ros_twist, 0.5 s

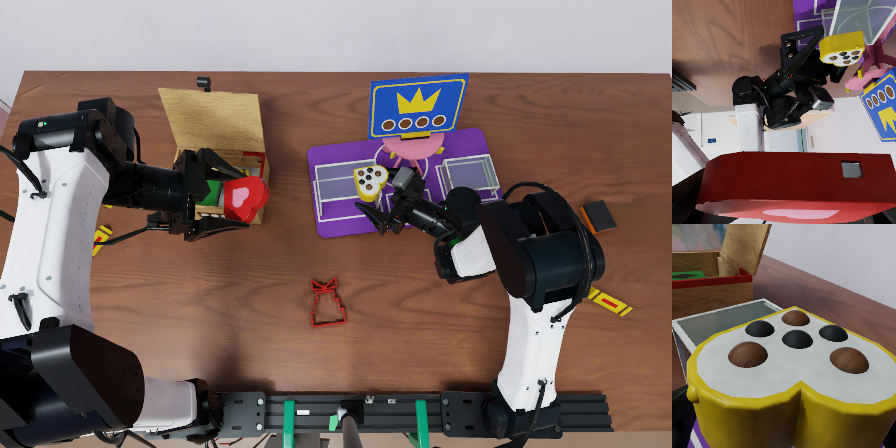R 409 -43 80, 54 83 -11, 84 -54 5, 85. L 299 171 262, 10 -81 -57, 99 5 9, 68. Camera 67 36 793, 35 -1 -94, 0 -100 1

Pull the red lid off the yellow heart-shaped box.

right_twist: {linear: {x: -0.017, y: -0.014, z: 0.007}, angular: {x: 0.00, y: -0.01, z: 0.00}}
right_gripper: {position: 0.086}
left_twist: {linear: {x: -0.001, y: -0.026, z: -0.022}, angular: {x: 0.14, y: -0.58, z: -0.40}}
left_gripper: {position: 0.027}
